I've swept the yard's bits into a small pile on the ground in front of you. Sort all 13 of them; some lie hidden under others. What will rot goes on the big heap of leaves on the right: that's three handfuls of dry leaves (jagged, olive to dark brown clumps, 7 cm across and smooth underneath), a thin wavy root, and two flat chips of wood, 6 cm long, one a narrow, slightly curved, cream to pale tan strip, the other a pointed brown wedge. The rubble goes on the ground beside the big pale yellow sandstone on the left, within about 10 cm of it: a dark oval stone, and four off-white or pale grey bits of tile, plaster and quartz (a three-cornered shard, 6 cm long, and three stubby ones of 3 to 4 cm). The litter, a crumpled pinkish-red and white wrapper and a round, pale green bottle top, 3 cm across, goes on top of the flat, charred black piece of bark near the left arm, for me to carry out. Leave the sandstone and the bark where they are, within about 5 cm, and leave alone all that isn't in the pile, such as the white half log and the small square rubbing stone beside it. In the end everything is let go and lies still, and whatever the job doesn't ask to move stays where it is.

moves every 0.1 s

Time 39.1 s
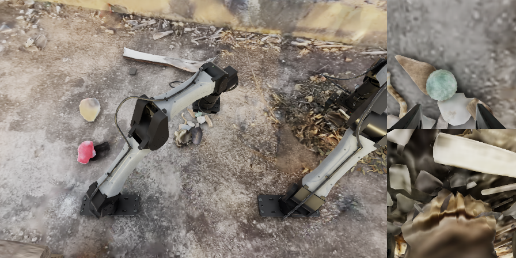C564 R640679343489599490571500429098 L506680354481597517598520496045

R503456504506500495500 L487525508500496507500
R504448504507500494500 L489521507499497505500
R503454503507500495500 L490518506499497504500
R501457501506500495500 L491515506499497504500
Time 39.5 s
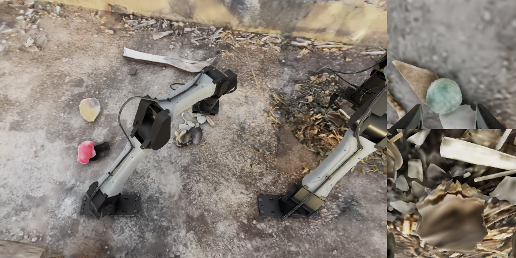C564 R641671344491599493571501429098 L505683355478596517597523497045

R500462500505500496500 L492512505500498503500
R501464501505500496500 L492511504500498503500
R502464502505500496500 L491511502499498503500
R501466502505500496500 L491511502499498503500
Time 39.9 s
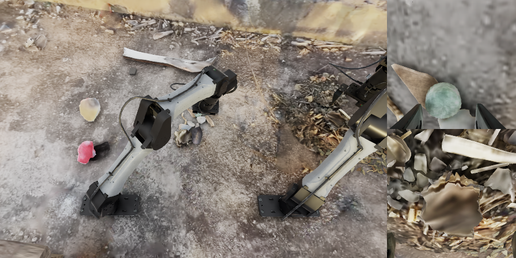C564 R641666344492599494571501429098 L505684356477596517597523497045

R501471501505500496500 L492510502499498503500
R500474500505500496500 L494509501499498502494
R501473500505500496500 L497507500499499502494
R501471501505500496500 L499505499499500501488
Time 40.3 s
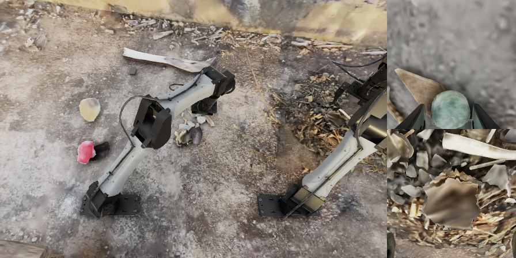C564 R641663344492599494571501429098 L503686356475595516597525499037

R502469502506500495500 L500502499500500501488
R502472502506500495500 L500499499500500500488
R501476501505500496500 L501498500500500500488
R501478501505500496500 L501498499500500500488
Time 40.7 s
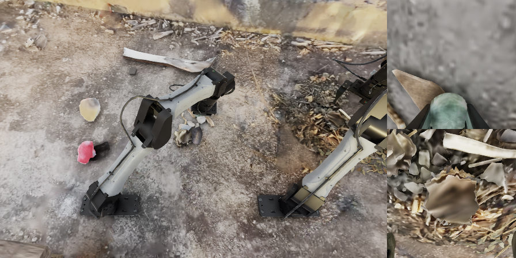C564 R641661343492600494571501429098 L503687356475595516597526499029

R502478502505500496500 L501498499500500500494
R502479502505500496500 L501498499500500500494
R502479503505500496500 L501498499500501500494
R502482502505500496500 L501498499500501500504
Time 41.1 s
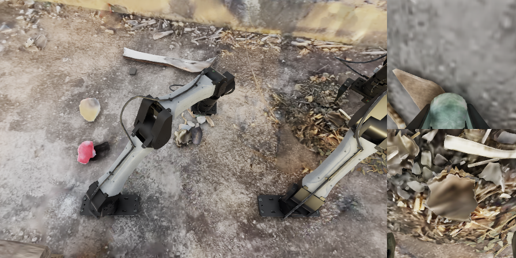C564 R641658344494600496571502429098 L503687356474595516597526499029

R501487501503500497500 L501498500
R501495501
hold
R500504501
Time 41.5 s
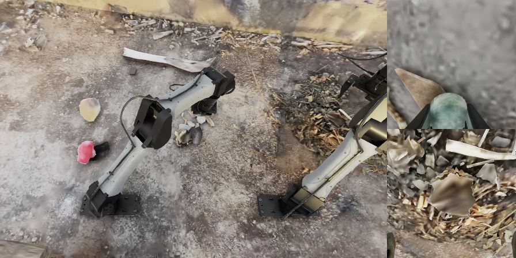C564 R641655344497600499571502429098 L503686356475595516597526499029

R500505500
R500505501
R500505501
R500504501
R500504501
R500504500
R500504500
R500504500
R485505499 L500488500502500498500
R470506497 L499475500503500497500
R463504496 L499468500504500496500
R458492500504500498500 L494456498503503496500
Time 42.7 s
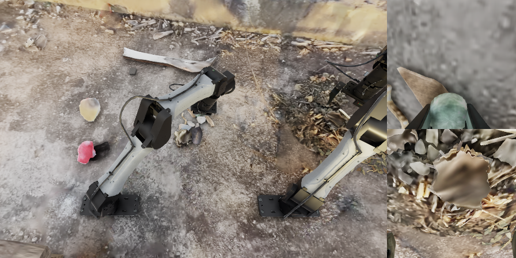C564 R632661342492599493571500430098 L503685356475595516597526499029

R460484502507501495500 L489449495500506497500
R460486500507502496500 L484448493498508498500
R459490499505502496500 L476459490496510499500
R458494499505502497500 L469468487494511499500
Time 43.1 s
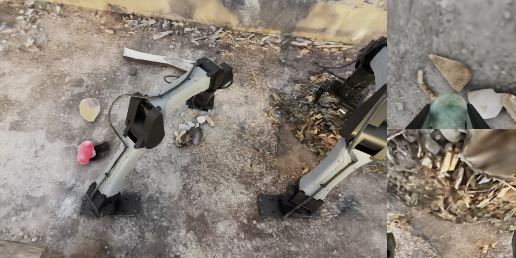C564 R619659341495600495572500431098 L497674354475595516596527490029

R458495499504503498500 L466475485493511499500
R458495498504503498500 L469480487495512496500
R458494499505503498500 L471484488496513494500
R458494497504503498500 L472487487497514492500
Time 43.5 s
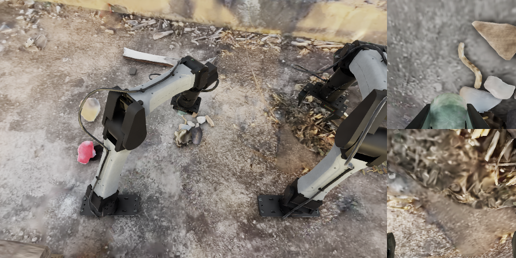C564 R605660340496600495573500432098 L484671348472596510593529477029

R457494497504504498500 L473487489498515491500
R457495497504504498500 L473487490498515490500
R457496495504504499500 L475488490498515491500
R457496495504504499500 L474489490499515491500
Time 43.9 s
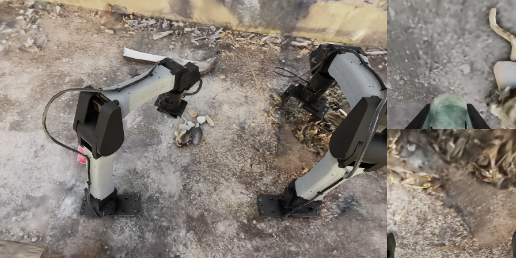C564 R590660339497600495573499432098 L472669343476597508590525463029

R457496495504504499500 L473491488498515491500
R458496496504504500500 L473491487498515491500
R457496495504504500500 L473491488499516491500
R457497495504505500500 L473491487499516492500
